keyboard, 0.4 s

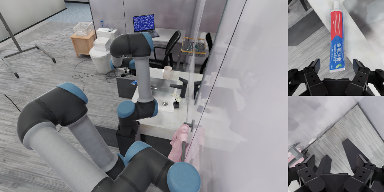R 88 679 135, -1 100 0, -80 -1 -60, 85. L -84 946 1281, 13 98 12, 66 1 -75, 68. Camera 1557, 0 69 72, 100 0 0

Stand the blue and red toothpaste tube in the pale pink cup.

L> d7 f64 w6 x1
